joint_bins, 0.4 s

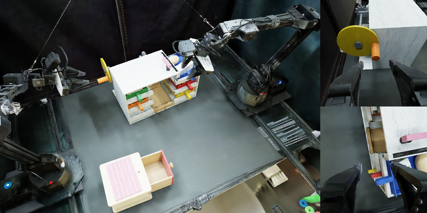R joints -12 -24 25 -8 58 -4, 90 -139 250, 22 47 -86, 98 -12 18, 47. L joints 83 -11 42 103 -71 -63, 265 233 219, 6 -93 -35, -100 -6 -1, 45. Camera -447 227 889, 54 -25 -80, -43 -90 0

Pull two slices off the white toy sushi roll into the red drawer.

83 128 120 159 147 71 176 128 128 128 128 128 128 170
